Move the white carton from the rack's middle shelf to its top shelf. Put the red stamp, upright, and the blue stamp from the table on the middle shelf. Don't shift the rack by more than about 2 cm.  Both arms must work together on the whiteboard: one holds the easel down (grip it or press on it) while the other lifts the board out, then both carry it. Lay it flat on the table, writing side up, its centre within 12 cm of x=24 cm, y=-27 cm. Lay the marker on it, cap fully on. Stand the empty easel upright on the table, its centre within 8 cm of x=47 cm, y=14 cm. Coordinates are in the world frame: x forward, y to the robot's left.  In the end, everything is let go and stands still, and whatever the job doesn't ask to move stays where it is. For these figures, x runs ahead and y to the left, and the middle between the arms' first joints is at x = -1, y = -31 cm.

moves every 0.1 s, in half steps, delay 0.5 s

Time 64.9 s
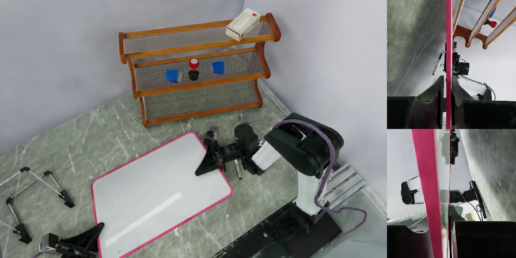C565 R500676290404512473519594472006 L428680253527523594479406529005

R500502500497500498527
R498506492494498494500 L500498500499498493496
R497506489494498494500 L500498500499498493496
R496506491494498494500 L500498500499498493496
R497506494494498494500 L500496500499498493496
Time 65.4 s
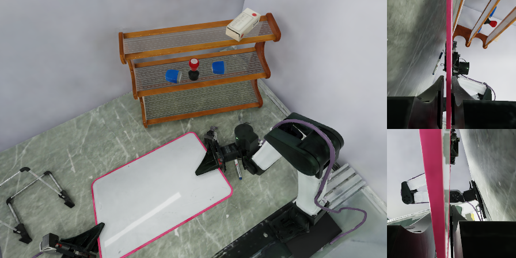C565 R500675291404511475518595474034 L428680253527523594481406529005

R518500505497510494500 L499496502499498493496
R537494516502520492500 L499496502499498493496
R568486534507538488500
R590484553511550485500
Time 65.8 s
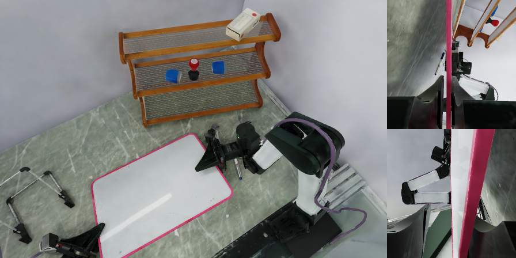C565 R500675292404511475518595473036 L428680252527523594482406528005

R599484560512554484500
R601490557511554481500
R582490541504536481500 L503504499504502509496
R565486527500522484500 L505506498509502517496
